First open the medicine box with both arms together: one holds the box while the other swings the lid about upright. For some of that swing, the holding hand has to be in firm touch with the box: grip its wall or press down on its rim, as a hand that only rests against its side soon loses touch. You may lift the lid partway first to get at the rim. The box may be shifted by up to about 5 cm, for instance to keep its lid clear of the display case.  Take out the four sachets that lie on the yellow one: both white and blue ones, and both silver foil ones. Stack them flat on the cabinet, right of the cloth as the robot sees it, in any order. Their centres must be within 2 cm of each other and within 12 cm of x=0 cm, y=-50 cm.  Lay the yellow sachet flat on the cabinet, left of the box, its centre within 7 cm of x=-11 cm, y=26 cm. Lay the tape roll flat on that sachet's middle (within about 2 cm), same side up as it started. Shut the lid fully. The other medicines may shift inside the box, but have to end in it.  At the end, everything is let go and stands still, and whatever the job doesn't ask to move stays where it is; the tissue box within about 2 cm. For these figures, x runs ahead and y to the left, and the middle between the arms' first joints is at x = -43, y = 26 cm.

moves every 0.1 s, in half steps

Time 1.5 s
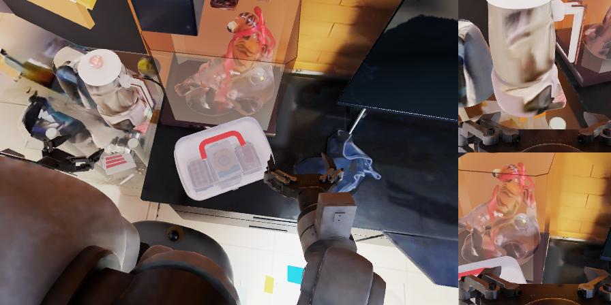C569 R532649306499556583600499501104e497606160 L401694332530561574592501462104e352615197

R483514486500492500482 L507500492493512508500
R465528472503486501482 L516498486484524514500
R458544460501484502465 L523486492487530515500e423502552
R454548457499482503475e500450476 L524484494489528514500e425504558
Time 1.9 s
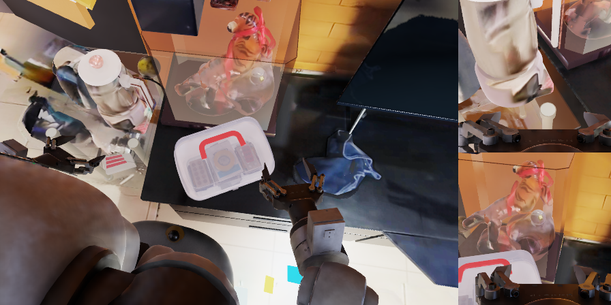C569 R525653301491553584599499512074e496601157 L404694329534571561585505447104e343616203

R469532470499488503484e510460482 L515490495493518508500
R471536469498490501474 L515490495493518508500
R461544467503486501477 L517496488486522513500
R467540471499488503484 L516490497492518510500
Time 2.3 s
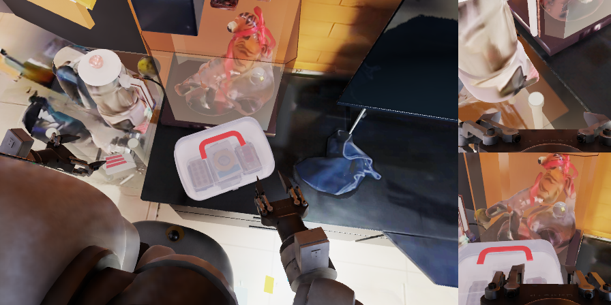C569 R518660295482552583598499521045e496596155 L407694327536579550576506435104e331616215

R476548476499492503477e510490498 L517490499494518507500
R471558480503490501480 L516496491491520509500
R473568475501490502487 L511494495491520513500e327406744
R482566484503494503487 L507498486488526517500e378406735
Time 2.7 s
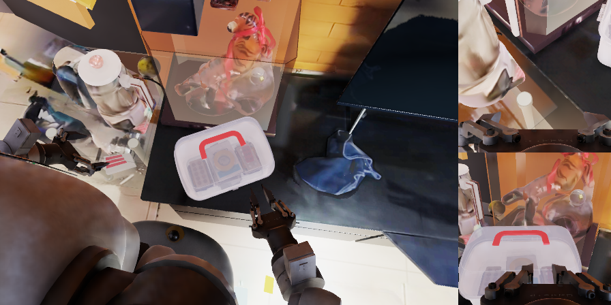C569 R512671291476550583596499528023e497596155 L411693325538584539567504426104e311607243

R485570491503496503489 L509496487490526516500e441426685
R487572495501498502493 L515494493493522510500
R490572498503500501494 L518492492494524507494
R495574502503500503495e512538521 L518494492494524507494e499454610
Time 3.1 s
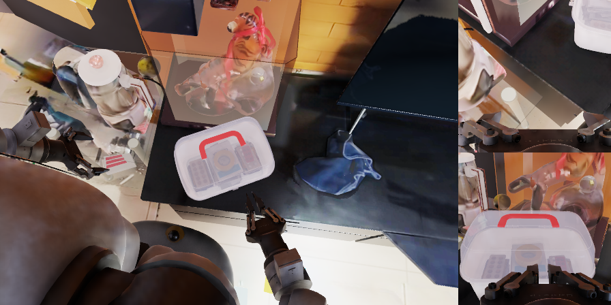C569 R509685291474547584595500530011e498603159 L414693321538589526553502415101e304596273

R498574501502500504500e514536522 L516494497494524507500
R498572501503500501500 L517494499495524504492
R496576502503502501500 L518494496497524503493
R495574502503502501500 L517496494499524503495
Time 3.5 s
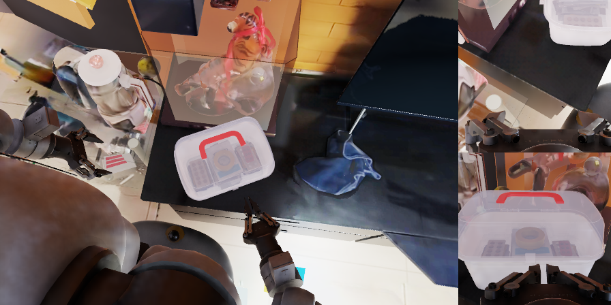C569 R508699292474545585595500530008e499612164 L419692318539591515536500407092e306589289

R496572502503500501492 L523494492499528498488
R496574502503500503492e512540532 L530494489499534494489
R497548499e515520519 L536494484500534489480
R501520497 L538496483502532486486
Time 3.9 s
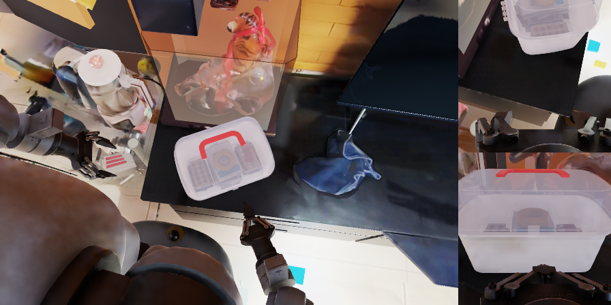C569 R507710292473543586595500530000e500618168 L426690314547588505512498401074e308588294

L543496478503532483478e510498522
L549494473503530481484e512502523
L553492472502520479478
L550494471499510478485
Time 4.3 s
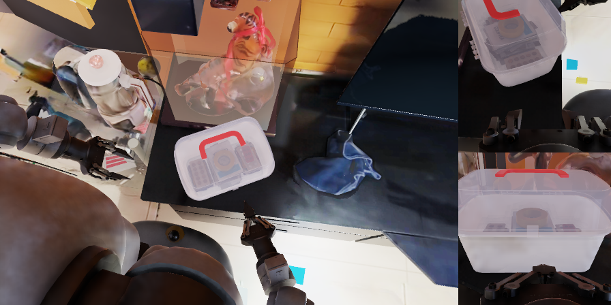C569 R507710292473543586595500530000e500618168 L437688308560580496494500400049e310590297

L541496470499506483491
L528498479501504488500
Re513494499 L525498482500500489493
Re513494499 L522500486498498490494
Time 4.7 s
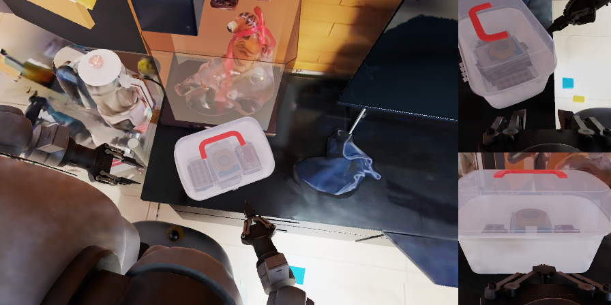C569 R508710292473543586596500530000e501617168 L443687304568573495492500400040e311592297

L519500485499500492500
R498502496 L515500489499500494500
L511500491
L510500493500498496500
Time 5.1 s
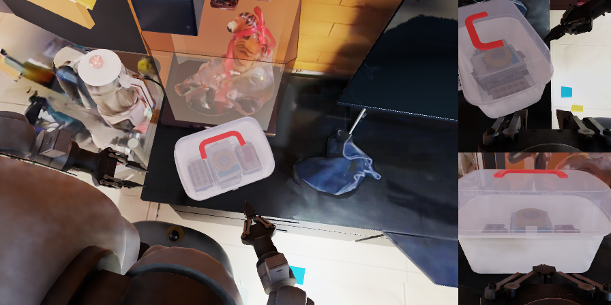C569 R508710292473543586595500530000e502617168 L446687302571570495493500400038e311594297

L512498492
L512500488498500496500
L511500491
L505500496
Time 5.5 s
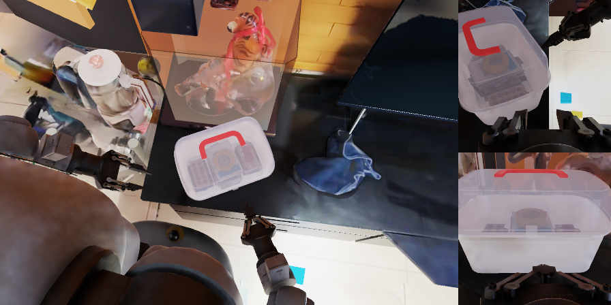C569 R508710292473543586595500530000e502617168 L448686300573569495493500400038e312595297

hold
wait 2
R485498516
R472498530
R465490540
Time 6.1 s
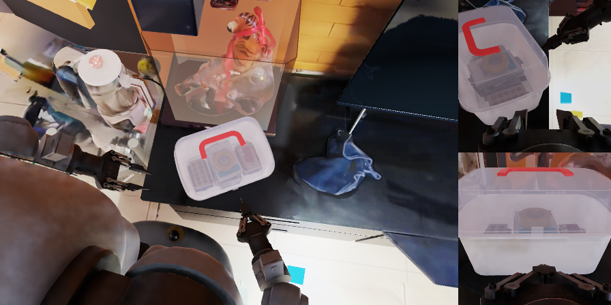C569 R504711295473544586596501530000e501618169 L448686300573569495493500400038e312595297

R469482543
R482472528
R493462514
R501454506e516474482
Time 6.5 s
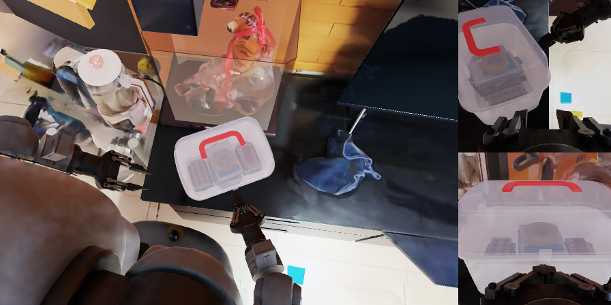C569 R501706299473543586595501530000e499618169 L448686300573569495493500400038e312595297

R501448506e518470481
R495430513
R493416519
R494418525
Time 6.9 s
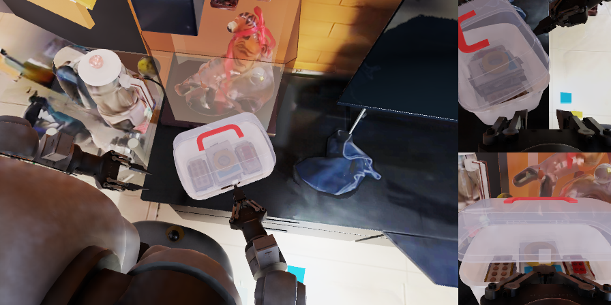C569 R500693300473544586596501529000e502612164 L448686300573569495493500400038e312595297

R493426527
R495454518
R498478510
R501494502
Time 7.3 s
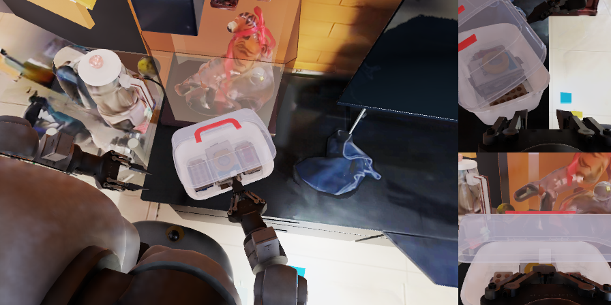C569 R499686303473543586595501530000e502610163 L448686300573569495493500400038e312595297

R501496502
R502496504
R502496504
R502496504
R502496504
R502496504
R501496502
R501496502
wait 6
L524516494500500485500
L545532488498500472500
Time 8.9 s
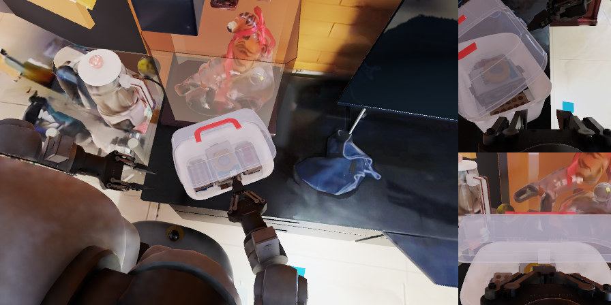C569 R499686303473543586595500530000e502610163 L453687300578562495493501400038e313598297

L546550481495500474500
L548550485497500473500
L534540489497500479500
L533542492499500487500
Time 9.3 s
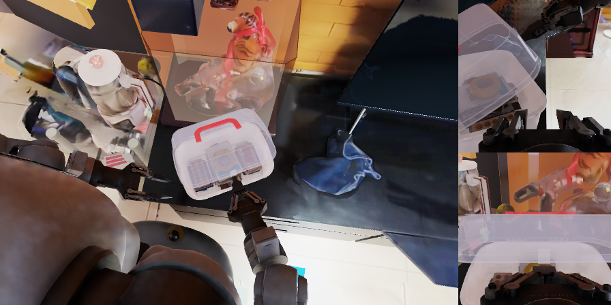C569 R499686303473543586595500530000e502610163 L462694297588547493493500400038e320610297

L550538493500500485500
L543528489497500488500e534550489
L534530493e529540487
L543526498
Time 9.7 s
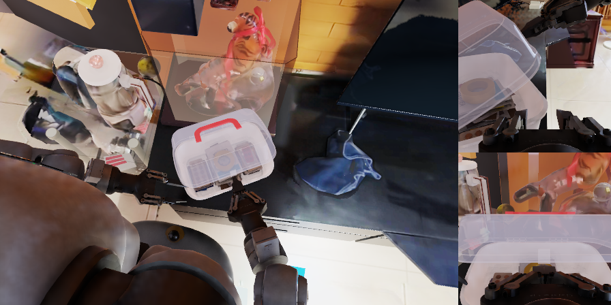C569 R499686303473543586595500530000e502610163 L470700296591541493493499400038e327619296

L531512497501500497500
L523514498
L526516499
L531510497
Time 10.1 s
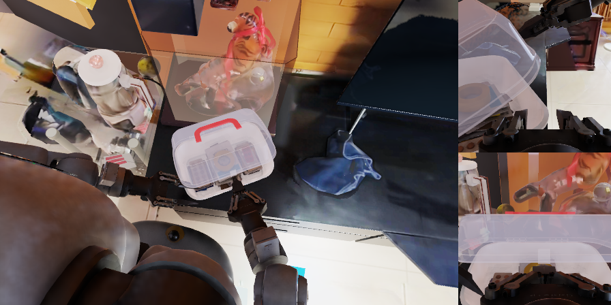C569 R499686303473543586595500530000e502610163 L478702294591540493492500400038e333624297

L517508499
L513508501
L513508501
L514506498
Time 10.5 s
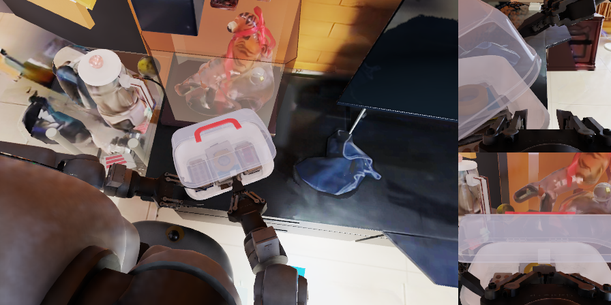C569 R499686303473543586595500530000e502610163 L482704294591540493493500400038e336627297

L513508499
L513506499
L513506499
L511506500
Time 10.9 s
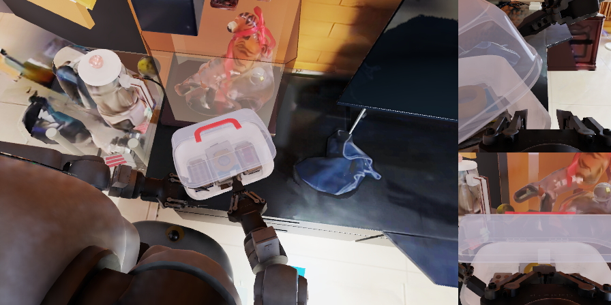C569 R499686303473543586595500530000e502610163 L484705294591540493493500400038e338628297

L504504500500500500463
L500502500500500500463
L498500501500500500476
L498502501500500500485
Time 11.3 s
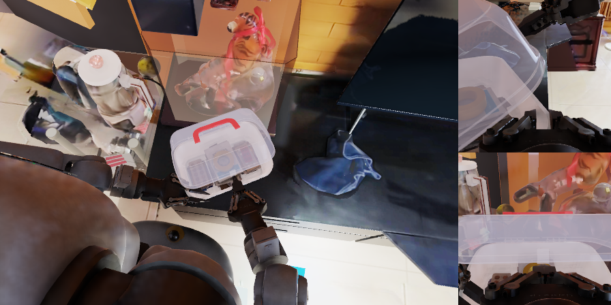C569 R499686303473543586595500530000e502610163 L485705294591540493492500400016e338629297

L498502501500500500485
L497502499498500501485
hold
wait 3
R497492499 L497502497500502500490
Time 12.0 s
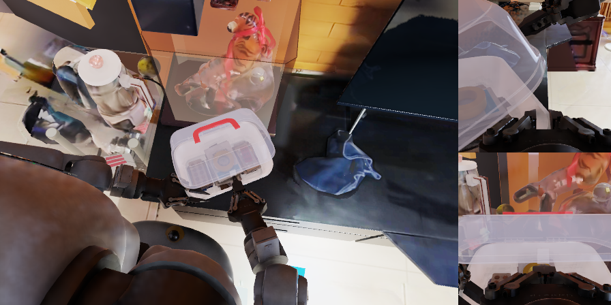C569 R499685303473543586595500530000e502609163 L485705294591540493492500400016e338628297

R495484498 L495500494500506500490
R494478496 L493502490500510500490
R493478494 L492502488500512500490
R493476494 L492502486500514500490
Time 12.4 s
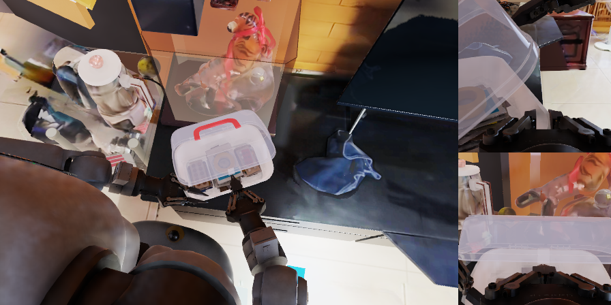C569 R498681302473543586595500530000e502607161 L484705293591540487486500401016e339628299

R490472493 L491502484500514500490
R491470495 L490502483501516502490
R492470497 L489502481501516502490
R493470503 L490502483500516500490
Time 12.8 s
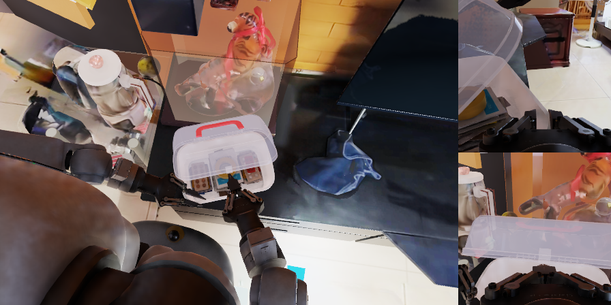C569 R496676302473543586595500530000e501604159 L482705290589540477475500403016e339626302

R494470507 L491502484500516500490
R495468513 L494502487500512500490
R496472515 L497502488500510500490
R497478512 L497502488500508500490
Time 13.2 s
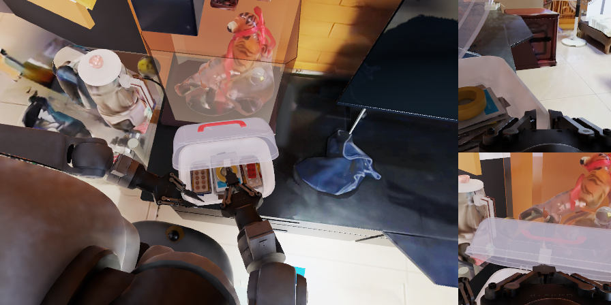C569 R495670304473543586595500530000e501603159 L481705289587540471468500405016e340625304

R499484512 L499502492
R499488513 L499502492
R500488515 L499502492
R499490513 L499502492
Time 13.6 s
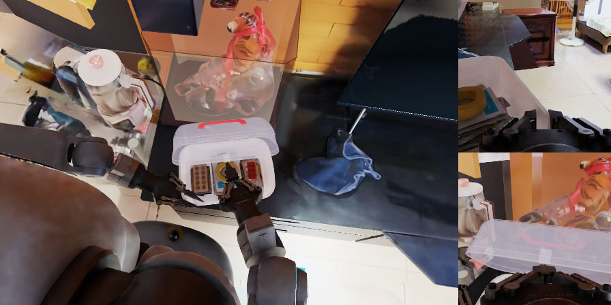C569 R495668306473543586595500530000e502604159 L481705289587540470467500405016e340625304

R499490512 L499502492
R499490512 L499502492500504500490
R500492509 L499500494
R500496504
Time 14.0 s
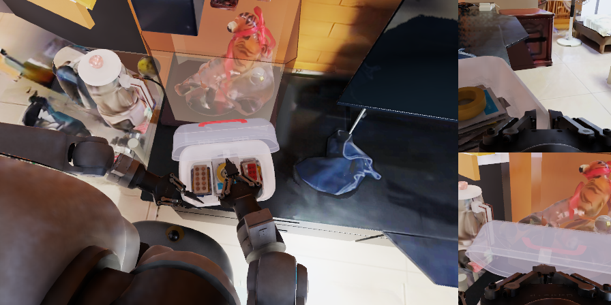C569 R495666308473543586595500530000e502605160 L480705288586540469466500406016e341625304

hold
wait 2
R498490521
R498480538
R493468553
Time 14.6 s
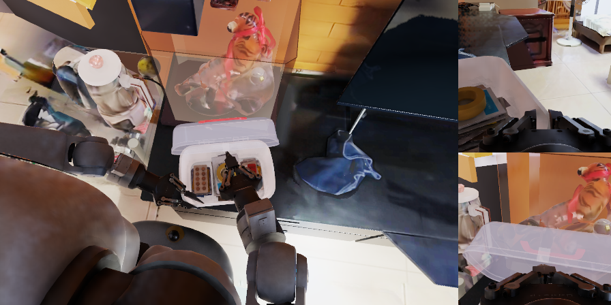C569 R495664313473544586596500529000e504608163 L480705288586540469466500406016e341625304

R492470556
R495478537
R496486530
R495492533
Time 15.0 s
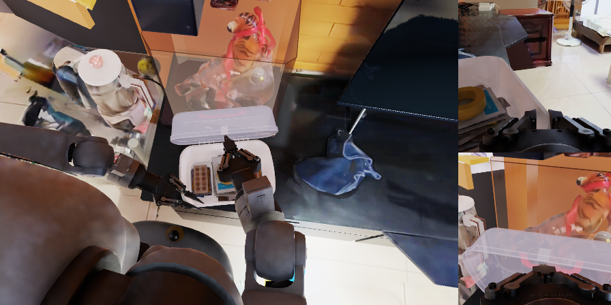C569 R494661321473543586596500530000e507615168 L481705288586540469466500406016e341625304

R496488535
R496492526
R498494521
R497498519
